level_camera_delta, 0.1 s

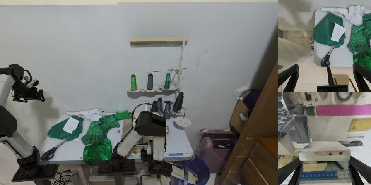R 67 815 637, -2 35 94, 100 -1 3, 78. L -634 490 736, -2 90 44, 100 -1 7, 98. Camera 886, 0 51 86, 100 1 0

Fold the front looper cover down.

R496517489492499502496 L500500500
